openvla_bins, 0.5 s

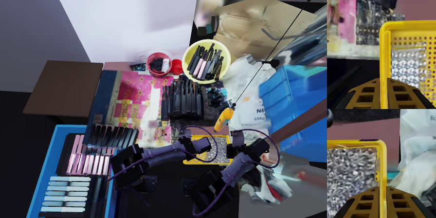R 344 195 919, 0 -6 100, 100 -1 0, 4. L 102 202 924, 1 11 99, 100 0 -1, 4. Camera 1003, 0 -47 -88

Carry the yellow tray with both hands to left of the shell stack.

81 135 123 128 129 128 0 81 136 122 129 128 128 0
